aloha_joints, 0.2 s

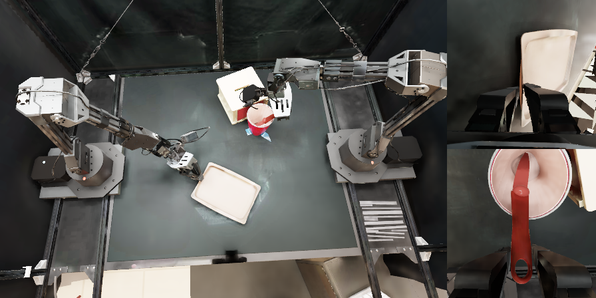R joints -20 -2 19 -5 83 -16, 128 -196 147, -1 -19 -98, 100 -5 0, 22. L joints 8 10 56 -116 32 59, -52 98 18, -37 -63 -68, -32 -60 73, 4. Camera -305 9 926, 37 0 -93, -5 -100 -2
[0.140, 0.182, 0.970, -2.023, 0.557, 1.026, 0.06, -0.355, -0.027, 0.331, -0.093, 1.444, -0.280, 0.33]

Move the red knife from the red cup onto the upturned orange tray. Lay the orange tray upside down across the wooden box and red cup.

[0.130, 0.183, 0.962, -2.011, 0.557, 1.023, 0.00, -0.352, -0.049, 0.264, -0.092, 1.546, -0.285, 0.08]
